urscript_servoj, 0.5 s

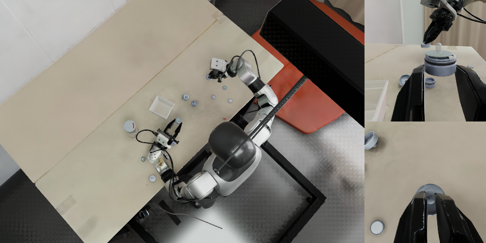R joints -28 -57 -1 5 17 46 61, 333 -242 79, 52 46 -72, 65 -76 -1, 8. L joints -17 21 -11 16 -32 -15 -71, 265 17 91, 22 -95 21, -97 -23 1, 26. Camera -24 255 1392, 21 -19 -96, -67 -74 0
servoj([-0.4934, -0.9991, -0.0096, 0.0918, 0.3040, 0.8114, 1.0616]) # right
rq_move(232) # right
servoj([-0.2909, 0.3739, -0.1834, 0.2771, -0.5649, -0.2601, -1.2327]) # left
rq_move(179) # left

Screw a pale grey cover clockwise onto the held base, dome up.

servoj([-0.5862, -1.0230, 0.1050, 0.1020, 0.2950, 0.6665, 1.2317]) # right
rq_move(255) # right
servoj([-0.2770, 0.3711, -0.1846, 0.2585, -0.5579, -0.2603, -1.2108]) # left
rq_move(255) # left
